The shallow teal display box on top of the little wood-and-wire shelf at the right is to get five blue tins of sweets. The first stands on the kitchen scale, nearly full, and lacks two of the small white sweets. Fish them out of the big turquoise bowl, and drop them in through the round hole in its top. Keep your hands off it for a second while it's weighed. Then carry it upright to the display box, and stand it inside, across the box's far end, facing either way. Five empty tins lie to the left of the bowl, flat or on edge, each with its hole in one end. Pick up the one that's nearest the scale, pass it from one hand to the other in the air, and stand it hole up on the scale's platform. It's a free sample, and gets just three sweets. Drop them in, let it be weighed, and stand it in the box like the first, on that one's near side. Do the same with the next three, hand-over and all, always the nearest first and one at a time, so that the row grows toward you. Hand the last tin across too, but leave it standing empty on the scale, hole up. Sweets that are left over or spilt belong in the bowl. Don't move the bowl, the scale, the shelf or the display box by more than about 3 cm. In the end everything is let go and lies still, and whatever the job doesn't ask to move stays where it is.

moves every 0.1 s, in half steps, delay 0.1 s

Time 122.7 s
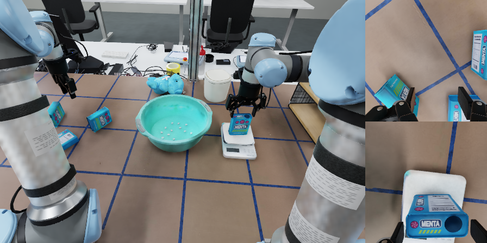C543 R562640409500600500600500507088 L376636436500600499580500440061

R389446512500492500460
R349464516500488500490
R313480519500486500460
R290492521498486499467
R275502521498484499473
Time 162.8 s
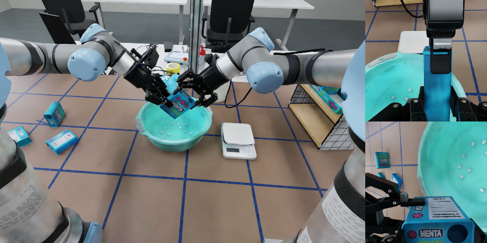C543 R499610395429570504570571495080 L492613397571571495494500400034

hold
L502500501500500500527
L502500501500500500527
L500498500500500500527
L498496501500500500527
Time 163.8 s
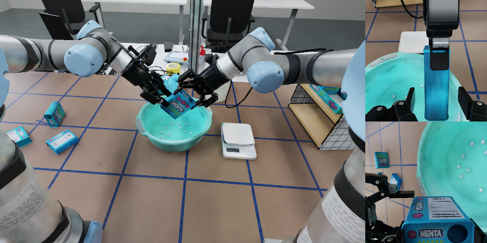C543 R500610395430572504572570495080 L487610397570571493491500400061

R633502529502492447490 L327464497509580529527
R672502537502490430490 L298478496515606537527
R702500543501488419490 L278486495518624540527
R720512546500486413490 L266492494527636540517
R729522548499486411490 L257494496531642539500
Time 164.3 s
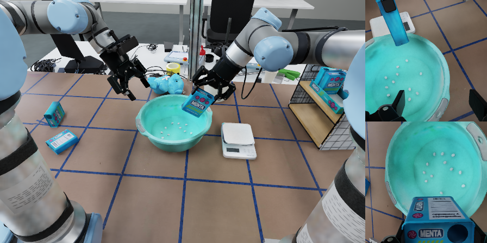C543 R523611401457590502590543500080 L460606397546584471445502416088

R723562547499486417490 L254496499537644533500
R715598547499488425490 L254496501542646530500
R680636539498490444490 L253498503546646522500
R647666533501492459490 L254498505550646515500
R600666520498496475490 L259522504550644507500
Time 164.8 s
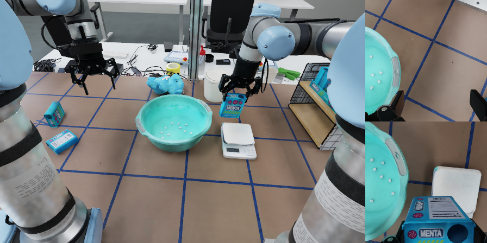C543 R555624408494600500600506506080 L423606397509595471402502478088

R563654513500498485490 L263544503549642501500
R534620505500498492490 L285584501545628495500
R518590501 L302616499541618492500
R508560500 L341624497533594492500
R504538499 L381622497525572492500
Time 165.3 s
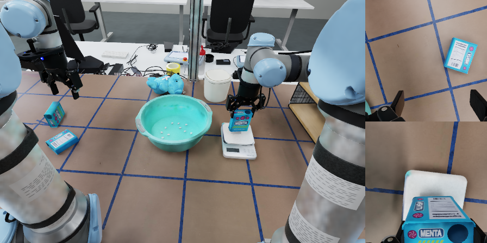C543 R562643409501600500600499507080 L392616399499600493410502543088

R501524498 L425590495516546496500
R501514498 L458562495509526496500
R501510498 L478538496502514499500
R500506500 L488522497501506498500
R500506500 L494512498
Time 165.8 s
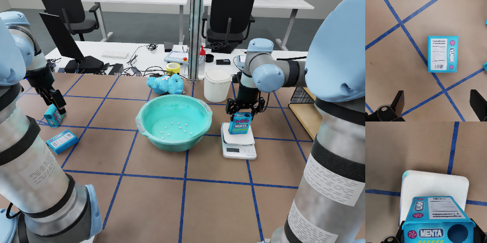C543 R563645409501600501600499507080 L383627398500600500420500560088

R498504499 L497506497
L497504497
L499504498
L499502498
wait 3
R500498500500500500514
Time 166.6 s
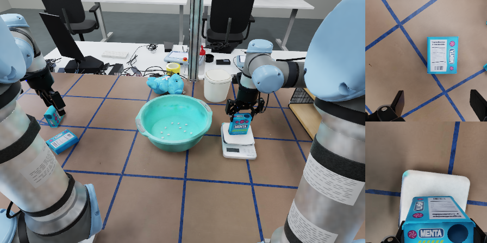C543 R562646409501600500600499507080 L383628398500600500420501560088

R502498501500500500508
R502496501500500500508
R502496501500500500508
R502478501500500500506
R502460501
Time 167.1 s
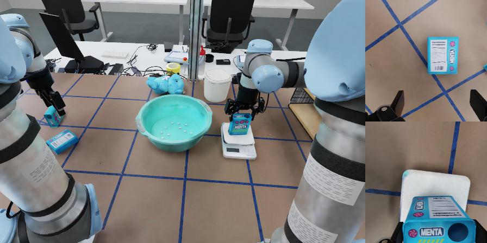C543 R562646409501600500600499507088 L383628398501600500420501560088

R498438501
R494422500
R466422495500498500460
R439424488500496500460
R390442477500492500460
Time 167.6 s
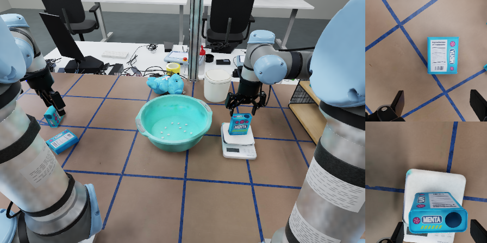C543 R561638409501600500600499508088 L383628398501600500420501560088

R351460469500488500460
R316476461502486501460
R294486458502484501467
R280504454499484502473
R275520453499482502475
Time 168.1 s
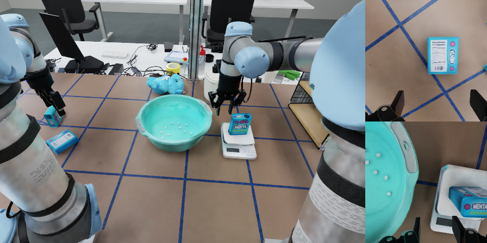C543 R539632404501600500599499514039 L383628398501600500420501560088

R279558452499482502490
R285592453499484502500
R314630461500486500500
R343658467500488500500
R388654477500492500500
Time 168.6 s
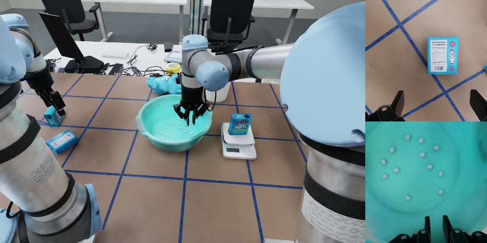C543 R507642398500600500598500522021 L383628398501600500420501560088

R426642482
R457608489
R479574492
R491544496
R496524499
